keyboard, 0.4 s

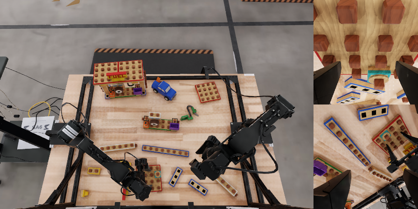R 147 803 124, -50 87 2, -55 -30 -78, 59. L -48 1012 60, 50 86 3, -7 0 100, 62. Camera 1050, -1 91 42, 100 1 0

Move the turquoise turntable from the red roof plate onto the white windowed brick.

R> x1 L> d3 f5 x1
